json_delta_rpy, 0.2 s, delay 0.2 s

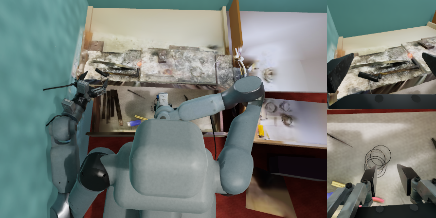R 378 30 -84, 47 7 -88, 12 -99 -1, 34. L 419 331 160, 94 -26 -24, -26 -96 0, 101. Camera -20 13 1109, 30 1 -95, 7 -100 1

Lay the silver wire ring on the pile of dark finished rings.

{"right": {"position": {"x": 0.3, "y": 0.0, "z": 0.1}}}
